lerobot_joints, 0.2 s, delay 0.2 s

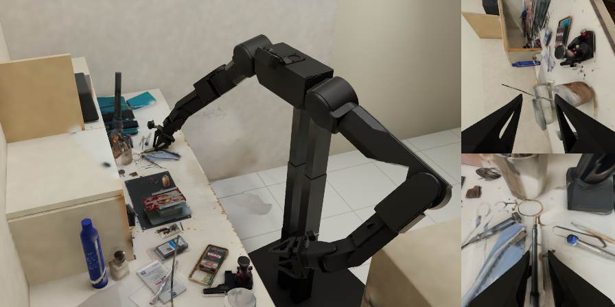R joints 11 51 5 -37 -47 30 2, 338 -660 18, 63 -11 -77, -16 -99 1, 30. L joints -17 -73 -36 95 -42 30 21, 392 333 215, 60 -72 -34, -21 26 -94, 54. Torso joints 0. Base. Camera 1020 1111 1261, -43 -70 -56, -85 52 0
{"right_j1.pos": 10.8, "right_j2.pos": 50.8, "right_j3.pos": 4.6, "right_j4.pos": -36.5, "right_j5.pos": -47.1, "right_j6.pos": 30.1, "right_j7.pos": 1.7, "right_grip.pos": 30, "left_j1.pos": -16.8, "left_j2.pos": -72.9, "left_j3.pos": -36.0, "left_j4.pos": 94.6, "left_j5.pos": -41.7, "left_j6.pos": 30.4, "left_j7.pos": 21.5, "left_grip.pos": 54, "t1.pos": 0.0, "forward.pos": 0.0, "left.pos": 0.0, "turn_left.pos": 0.0}

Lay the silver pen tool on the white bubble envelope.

{"right_j1.pos": 10.7, "right_j2.pos": 50.8, "right_j3.pos": 4.7, "right_j4.pos": -36.3, "right_j5.pos": -47.1, "right_j6.pos": 30.1, "right_j7.pos": 1.6, "right_grip.pos": 0, "left_j1.pos": -16.8, "left_j2.pos": -72.9, "left_j3.pos": -36.0, "left_j4.pos": 94.6, "left_j5.pos": -41.7, "left_j6.pos": 30.4, "left_j7.pos": 21.5, "left_grip.pos": 54, "t1.pos": 0.0, "forward.pos": 0.0, "left.pos": 0.0, "turn_left.pos": 0.0}
